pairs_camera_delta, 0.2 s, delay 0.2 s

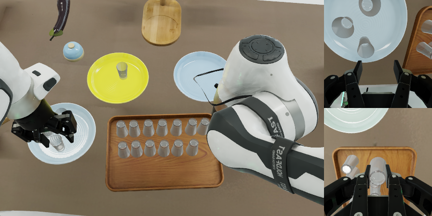R 138 73 812, -4 48 88, 4 88 -47, 27. L -254 81 817, 19 55 81, 98 -19 -10, 61. Camera 850, 2 -49 -87

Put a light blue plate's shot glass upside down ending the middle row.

R: position x=-8 y=-7 z=+3 rotation rx=-0.6 ry=+0.8 rz=-0.5 grip=-27 | L: position x=-6 y=+4 z=-1 rotation rx=-1.1 ry=-1.5 rz=+0.0 grip=+1
